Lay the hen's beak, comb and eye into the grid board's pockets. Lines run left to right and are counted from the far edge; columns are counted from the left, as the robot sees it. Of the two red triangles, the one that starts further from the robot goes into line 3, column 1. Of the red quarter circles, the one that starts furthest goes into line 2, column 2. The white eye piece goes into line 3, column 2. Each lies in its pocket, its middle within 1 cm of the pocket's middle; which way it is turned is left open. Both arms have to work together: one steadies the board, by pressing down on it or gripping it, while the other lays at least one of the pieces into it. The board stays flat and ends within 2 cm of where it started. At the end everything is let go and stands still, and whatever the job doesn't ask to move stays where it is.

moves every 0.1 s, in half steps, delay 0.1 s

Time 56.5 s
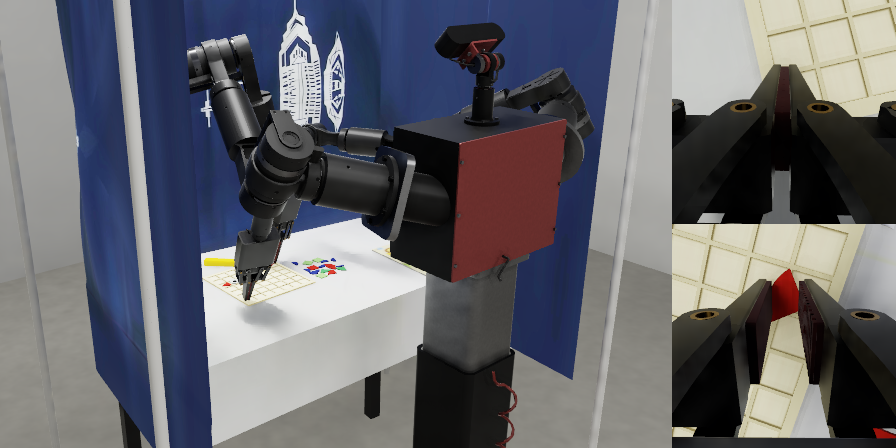C520 R452705744472596502550513585016e557617726 L443707691478589541588501547000e449548638

R477496483503480508500
R476496482503480508500
R477500480503480508500
R477498480503480508500
R479498482503480508500
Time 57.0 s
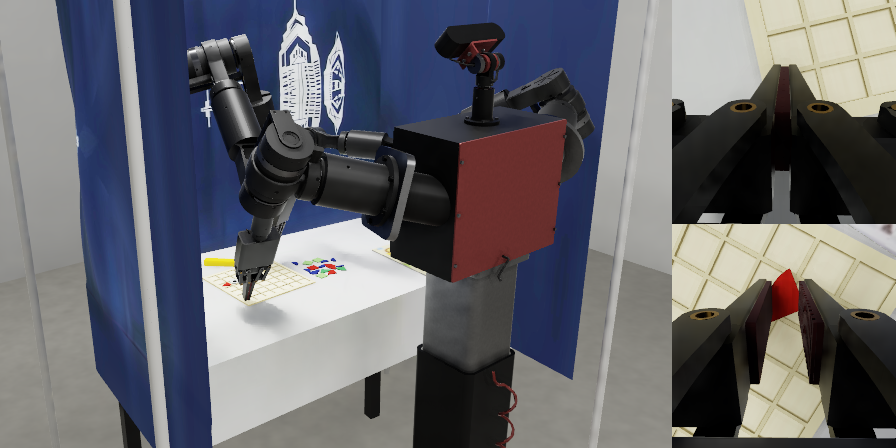C520 R446704740465594500532512594016e557618726 L443707691478589541588501547000e449548638

R480496483503480508500
R482496482503480508500
R480498480503482508500
R479498482505482507500
R479496482506480508500
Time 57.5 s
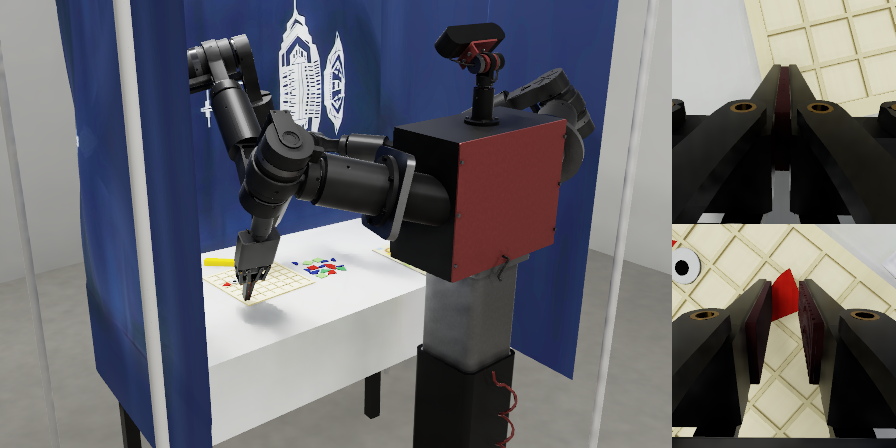C520 R441705735459591496511509599016e557620725 L443707691478589541588501547000e449548638

R479496482505482510500
R479494482505482510500
R483498483505482510500
R482496482505482510500
R482498482506482508500e503504503
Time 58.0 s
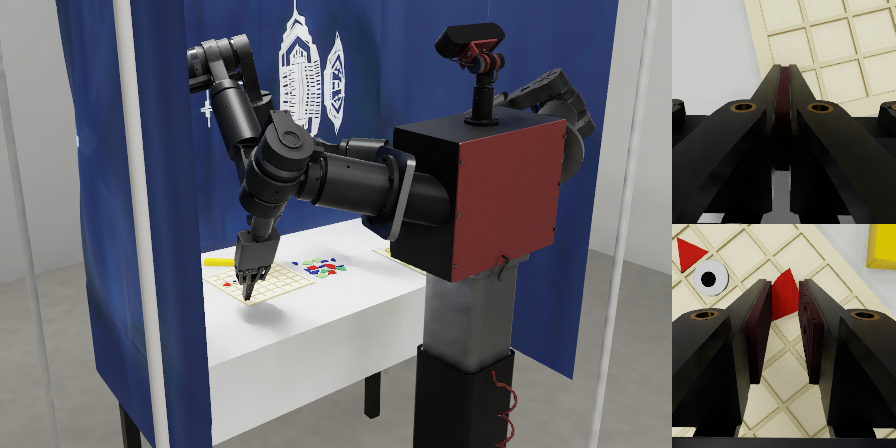C520 R435704732453588494494504600016e558621724 L443707691478589541588501547000e449548638

R483498483506482508500
R483496483506482508500
R482494484507484511500
R483496483507484511500
R486500483506484508500
